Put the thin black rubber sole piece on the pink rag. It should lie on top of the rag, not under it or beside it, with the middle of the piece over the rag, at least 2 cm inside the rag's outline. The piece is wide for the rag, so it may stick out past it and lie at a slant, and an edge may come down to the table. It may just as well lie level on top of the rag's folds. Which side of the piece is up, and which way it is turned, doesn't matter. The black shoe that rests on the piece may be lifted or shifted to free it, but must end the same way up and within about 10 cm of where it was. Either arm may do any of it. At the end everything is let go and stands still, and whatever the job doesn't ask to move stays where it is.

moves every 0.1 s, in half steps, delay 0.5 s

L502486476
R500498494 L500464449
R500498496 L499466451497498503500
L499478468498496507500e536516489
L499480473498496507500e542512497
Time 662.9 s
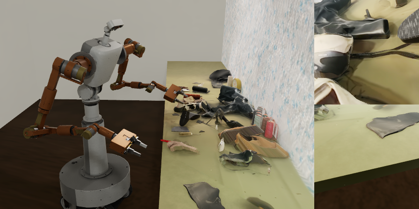C520 R483690584590533470468500405084e337681625 L559694797587538469455535418084e423681860

L499480473498498507500
L499480473498498507500
L499480473498496507500
L500480472498496507500
L498480471498496507500e546514479
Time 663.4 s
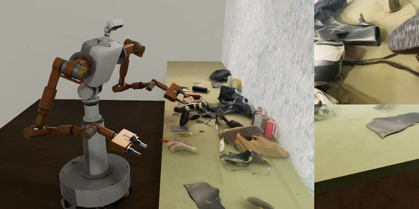C520 R483690584590532470468500405084e337681625 L559690789586542471456534417084e429684855

L496482472496496508500e548512480
L496482472498496507500
L497482474499496509500
L496484472497496510500e529512445
L494482472497498510500e515512431
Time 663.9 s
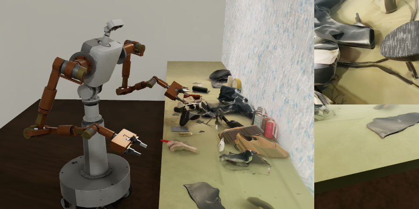C520 R483690584590532470468500405084e337681625 L559686783583549475456531415084e439689848

L493482470497498510500
L495486481496498506500e515504460
L495486481496498506500e524502478
L492488477497496510500e545504483
L493484470498498507500
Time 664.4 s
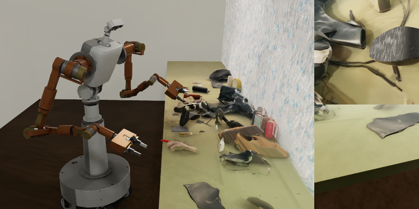C520 R483690584590532470468500405084e337681625 L557683775580557479457527414084e449692836

L492488473498496507500
L492488471496496508500e553498481
L493488470499496509500e565498491
L494488472501496508500
L495488481
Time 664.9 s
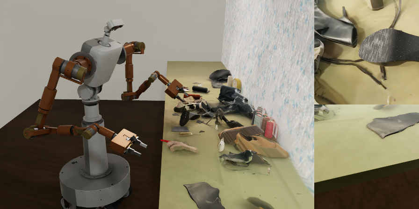C520 R483690584590532470468500405084e337681625 L556681770576562481459524412084e454693824

L493492481497498503500e535496496
L491494476498496507500e547494489
L492492473499496509500
L489492470497496510500
L488492468496496508500e535490472
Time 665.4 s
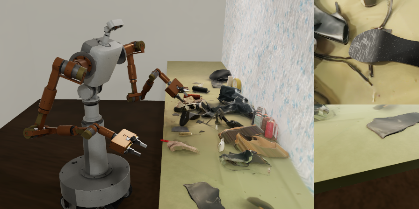C520 R483690584590532470468500405084e337681625 L554679763571568484460521411084e466693816

L489492470498496507500e541490479
L490492474499498509500
L493494481498498505500
L492494479498498505500
L487496475498496507500e532488484
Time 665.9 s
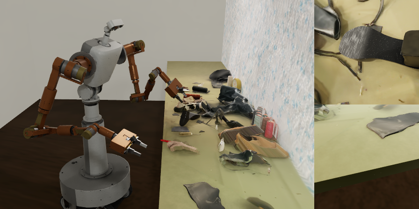C520 R483690584590532470468500405084e337681625 L552679757566574487462518409084e473691809

L487496471498496507500e539486486
L490496474499496509500
L488496473497496510500
L485496469497496510500
L485496471499496509500e529486481
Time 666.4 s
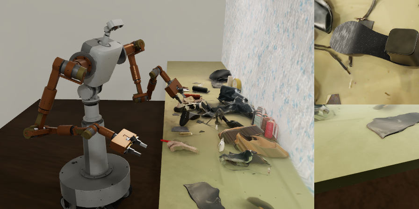C520 R483690584590532470468500405084e337681625 L549678751560579489465514408084e480689802

L491496482e537488501
L493498481500498504500
L488498474498496507500
L485498471496496508500
L485500471497496510500e522486484
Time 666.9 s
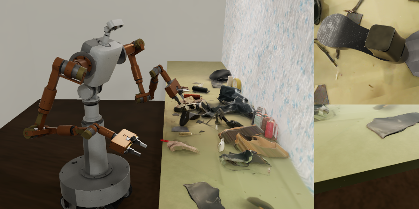C520 R483690584590532470468500405084e337681625 L546679745554584492467512406084e484686795

L485500471499496509500e532484488
L488498473498496507500
L487500471499498509500
L491500480
L492502484498498505500e522492502
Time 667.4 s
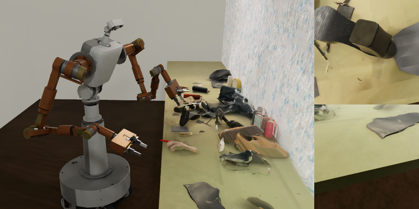C520 R483690584590532470468500405084e337681625 L543679739547588494470509405084e489682790

L488508479496496508500e526490501
L487510477499496509500
L487512475499496509500
L486510473497496510500
L484512474499496509500e519490495
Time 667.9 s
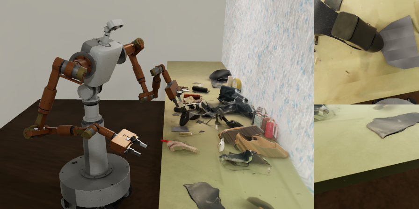C520 R483690584590532470468500405084e337681625 L540680734540591496472508404084e492679785

L486512473499496509500e525488499
L491514482499496509500
L490518484497496510500
L490522484499496509500
L489522483499496509500e518496508
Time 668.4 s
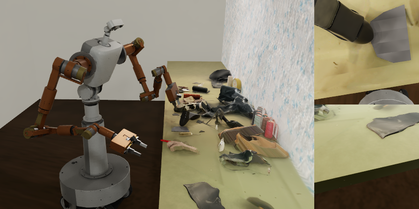C520 R483690584590532470468500405084e337681625 L537683729533594497475506403084e494678783

L487522483497496510500e524494513
L491522488499496509500
L490522484499496509500
L491522486499496509500
L493524492499496509500e517498513
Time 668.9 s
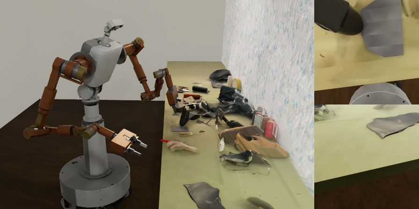C520 R483690584590532470468500405084e337681625 L534690724523597499479504402084e496676782

L493526494497496510500e522498520
L496524495499496509500
L493522494499496509500
L493520494498496507500
L493518494498496507500e516498513
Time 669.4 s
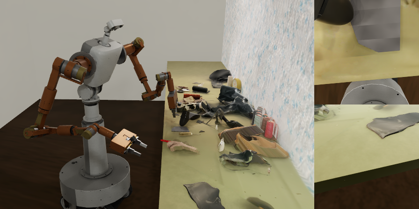C520 R483690584590532470468500405084e337681625 L533696721515599500483503402084e498676783

L493516492498498507500e523494515
L497512497
L496508495498498501500
L496510495
L496512495499498503500e515496512
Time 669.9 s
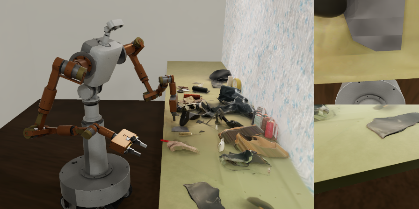C520 R483690584590532470468500405084e337681625 L532703721507600501487501401084e501676786

L496510495e520494514
L497510497
L496508495499500503500
L496508495
L496506495
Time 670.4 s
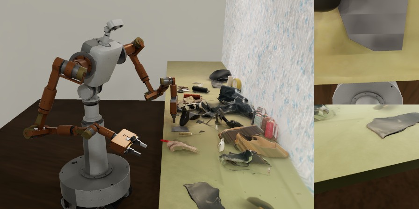C520 R483690584590532470468500405084e337681625 L531706720504600501488501401084e503675788

L494506496498498501500e512496510
L496506495e517494511
L499506496499500503500
L496508495
L495508493
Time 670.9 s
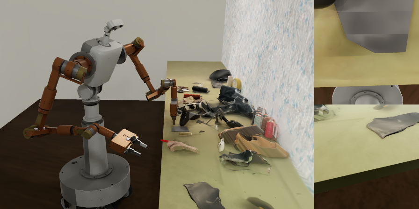C520 R483690584590532470468500405084e337681625 L532708721503600501488502401084e505675790

L496506495498500501500
L496506495499498503500
L496504495e512496509
L496500495e512496510
hold
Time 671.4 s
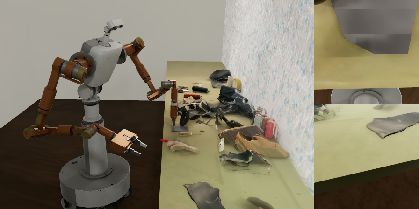C520 R483690584590532470468500405084e337681625 L531711721501600502489502401084e507674791

L496498495
L496498495
hold
hold
hold
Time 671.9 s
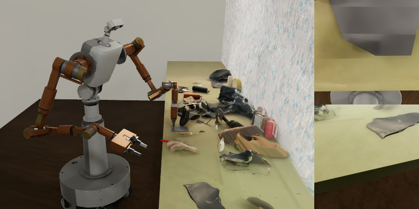C520 R483690584590532470468500405084e337681625 L531712721499600502490502400084e508674792

L497504499
L497506497
L497508497
L497506497
L497506497
L497506497e509498507
L497508497e510496509
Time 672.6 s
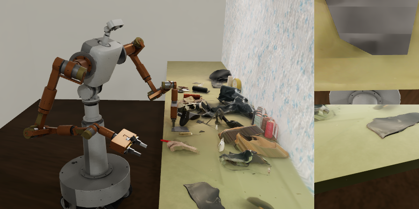C520 R483690584590532470468500405084e337681625 L531712720500600501490501400084e508674792

L497506497
L497506497
L497508497
L497508497
L497506497
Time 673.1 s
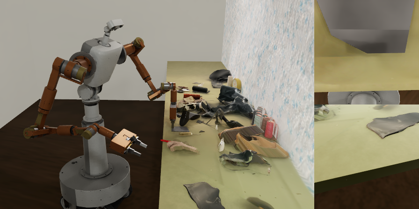C520 R483689584590532470468500405084e337681625 L529714719500600501490501401084e508674793

L497506499
L497508499e507498508
L497510499e510498509
L500508500
L499506498
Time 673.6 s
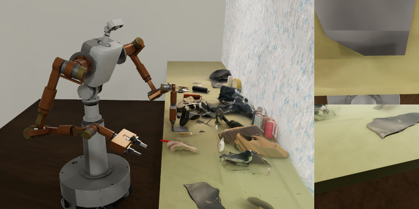C520 R483689584590532470468500405084e337681625 L529716718500600501490501401084e509674793

L499508498
L500508500
L498508501
L498508501
L500508500
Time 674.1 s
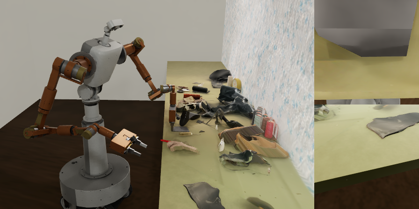C520 R483689584590532470468500405084e337681625 L528718717500600501490501401084e509674794

L500504500
L500506500
L500508500e509498507
L500506500e509496507
L503506501
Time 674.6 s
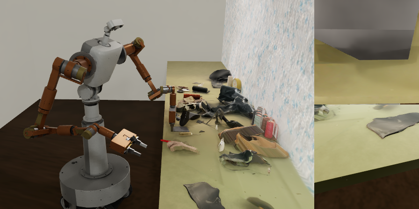C520 R483689584590532470468500405084e337681625 L528720717500600501490501400084e509674794

L500500500
L500500500
hold
hold
L505500502
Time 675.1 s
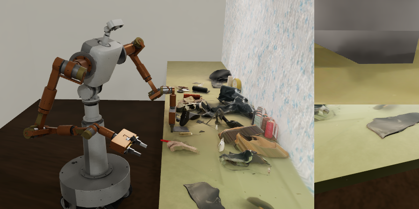C520 R483689584590532470468500405084e337681625 L528721717500600501490501401084e510674795

L508500504
L508502504
L508502505
L510500505
L508500504
L507502502
L509502501
L509500501
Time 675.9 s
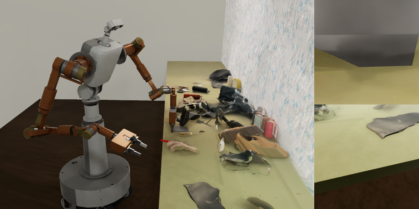C520 R483689584590532470468500405084e337681625 L529721717500600500490500400084e510674795

L511500502
L511502502
L511502502
L500500500500500500500
L500500500
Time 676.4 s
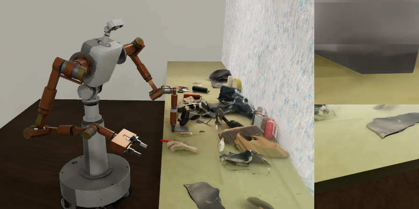C520 R483689584590532470468500405084e337681625 L531722718499600500490500401084e511673796

L495514504
L490504502
hold
hold
hold
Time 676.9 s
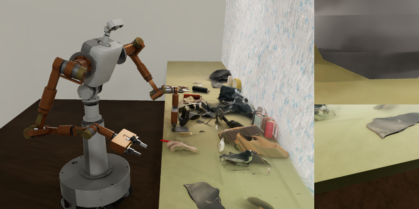C520 R483689584590532470468500405084e337681625 L532721718499600501488501401084e512673796

L498500501502498499495
L498500501502498499495
L501502502500500500490
L500500500500500500495
L498500501500500500490
L500502500500500500495
L500500500500500500490
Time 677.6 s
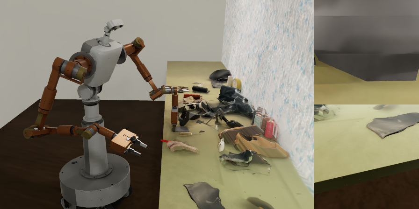C520 R483689584590532470468500405084e337681625 L532722718500600500490500401080e511673796

L500500500500500500495
L500502500500500500495
L500500500500500500495
L500500500500500500505
hold
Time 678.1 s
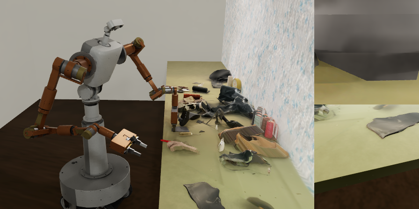C520 R483689584590532470468500405084e337681625 L532722718500600500489500401076e511673796

hold
L493494492
L487488483
L487470477
L487454475
L488434468
L488422462497502499500
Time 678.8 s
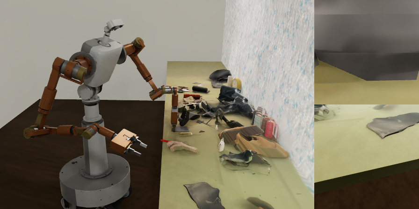C520 R483689584590532470468500405084e337681625 L532721718500600500490500401077e511673795

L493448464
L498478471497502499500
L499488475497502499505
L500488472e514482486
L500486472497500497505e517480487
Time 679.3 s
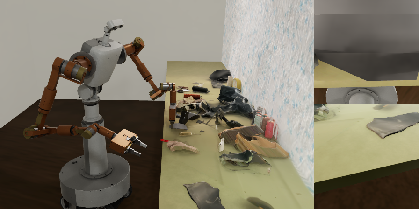C520 R483689584590532470468500405084e337681625 L527709711500600501489501401076e512670788

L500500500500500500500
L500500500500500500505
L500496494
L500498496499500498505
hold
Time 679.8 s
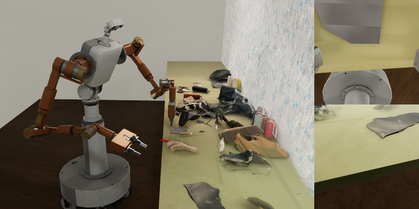C520 R483689584590532470468500405084e337681625 L527704703501600498488498401067e514665782

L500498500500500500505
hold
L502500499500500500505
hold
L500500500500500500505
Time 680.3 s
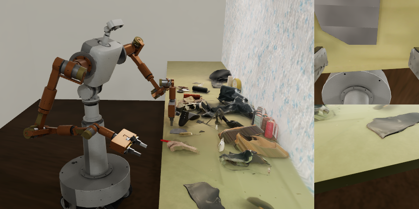C520 R483689584590532470468500405084e337681625 L527704704501600498488498401061e515665782

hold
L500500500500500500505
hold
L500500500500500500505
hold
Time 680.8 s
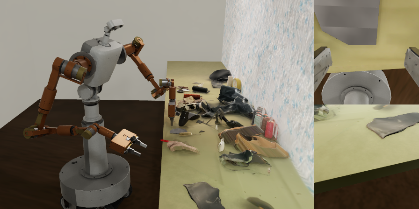C520 R483689584590532470468500405084e337681625 L527704704501600498488498401053e515665782

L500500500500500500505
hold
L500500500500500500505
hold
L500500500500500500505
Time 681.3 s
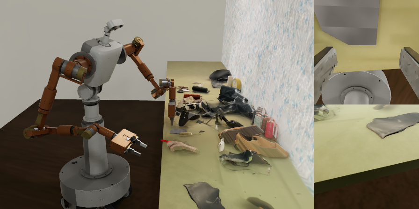C520 R483689584590532470468500405084e337681625 L527704704501600498488498401046e515665782

hold
L500500500500500500505
hold
L500500500500500500505
hold
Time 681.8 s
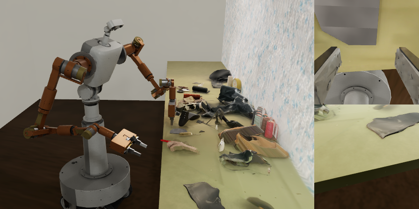C520 R483689584590532470468500405084e337681625 L527704704501600498488498401039e515665782

L500500500500500500505
hold
L500500500500500500505
hold
L500500500500500500505
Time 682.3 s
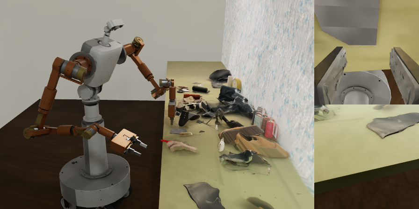C520 R483689584590532470468500405084e337681625 L527704704501600498488498401031e515665782

hold
L500500500500500500505
hold
L500500500500500500505
hold
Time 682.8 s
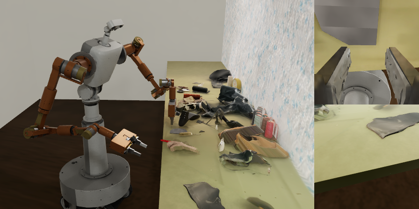C520 R483689584590532470468500405084e337681625 L527704704501600498488498401023e515665782

L500500500500500500505
hold
L500500500500500500505
hold
L500500500500500500505
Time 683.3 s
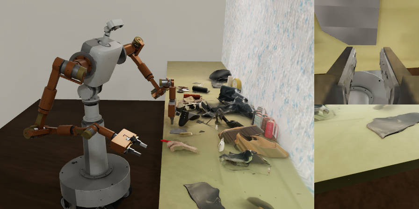C520 R483689584590532470468500405084e337681625 L527704704501600498488498401016e515665782

hold
L500500500500500500505
hold
L500500500500500500505
hold
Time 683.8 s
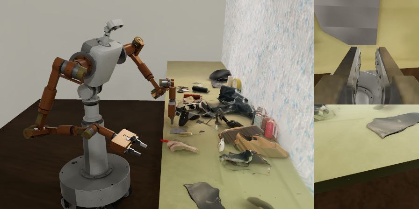C520 R483689584590532470468500405084e337681625 L527704704501600498488498401008e515665782

L500498500500500500505
hold
L500500500500500500505
hold
L500508504500500500540
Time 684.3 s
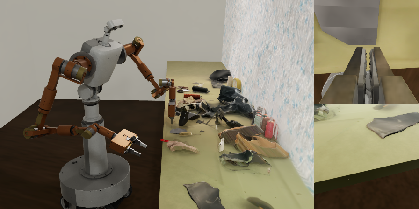C520 R483689584590532470468500405084e337681625 L527704704501600498488498401001e515665782

L498516507500500500540
L499518509500502500523
L498514507
L498512507503500501540
L498514507503500501539e510496511
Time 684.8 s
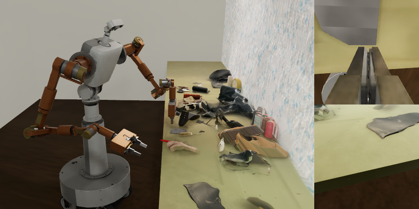C520 R483689584590532470468500405084e337681625 L527704704501600498488498401019e514665782

L498512507500500500519e513496512
L501512508
L500510506
L500508504502502499500
L500508504
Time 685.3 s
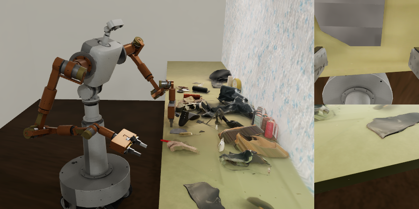C520 R483689584590532470468500405084e337681625 L526708705500600499487499401071e514666784

L500508504
L500508504
L499508503
L499508503
L500508504e509496507
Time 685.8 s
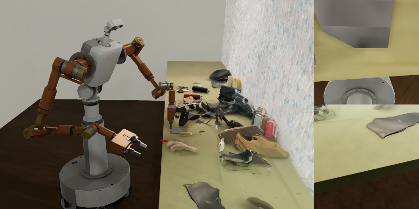C520 R483689584590532470468500405084e337681625 L526711707501600499486499401081e515666786

L500508504e511494507
L500506506503502501500
L500506504
L499508503
L499506503
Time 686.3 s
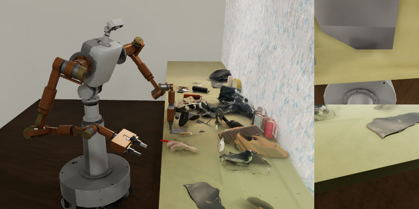C520 R483689584590532470468500405084e337681625 L526713708501600500486500401081e515667787

hold
hold
hold
hold
L501502502
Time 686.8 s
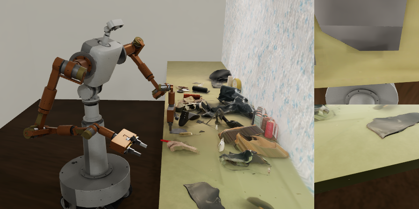C520 R483689584590532470468500405084e337681625 L525715709500600500485500401081e516667788

L501506502
L501508502
L501508502
L501510502
L501510502
L501508502
L500508500500498500500
L500508500
L501508502
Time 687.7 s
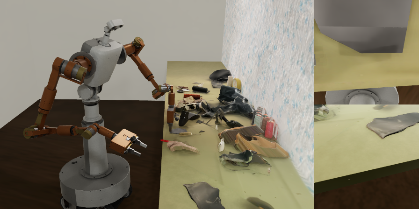C520 R483689584590532470468500405084e337681625 L526716709500600500485500401081e516667789

L501510502
L500510500
L500508500
L500508500
L500506500
